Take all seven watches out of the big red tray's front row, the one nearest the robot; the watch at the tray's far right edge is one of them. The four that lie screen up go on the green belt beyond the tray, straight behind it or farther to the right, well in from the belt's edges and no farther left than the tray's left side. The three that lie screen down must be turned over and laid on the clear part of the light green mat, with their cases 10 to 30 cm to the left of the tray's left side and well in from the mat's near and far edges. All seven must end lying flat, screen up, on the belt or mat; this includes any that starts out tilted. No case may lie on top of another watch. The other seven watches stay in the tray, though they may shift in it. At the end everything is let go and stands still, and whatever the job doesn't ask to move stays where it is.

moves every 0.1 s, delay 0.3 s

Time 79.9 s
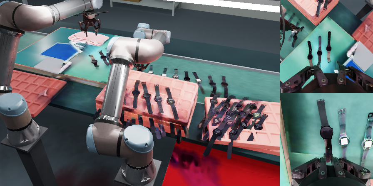C538 R498729599493596473597500475019 L418673630500600501407500462060

R500502500500500500519
hold
hold
hold
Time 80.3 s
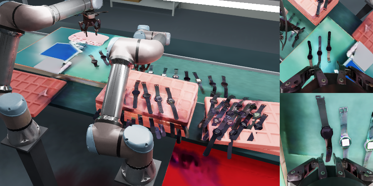C538 R498730599493596473597500475039 L418673630500600501407500462060

hold
R500486500
R500473500
R502447498501501500500
R505422496
R513406489505503498500
R519399482508505497500
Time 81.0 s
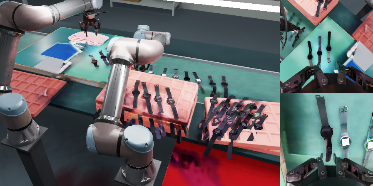C538 R498728598493596472597500475041 L418673630500600501407500462060

R529398473512506496500
R536400465515508495500
R539407462517508494500
R540413461517509494500
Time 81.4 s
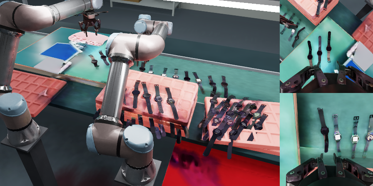C538 R501709596493597476596500473041 L418673630500600501407500462060

R536425464515508495500
R531435468513507495500
R524451476510505496500
R518463482508504497500
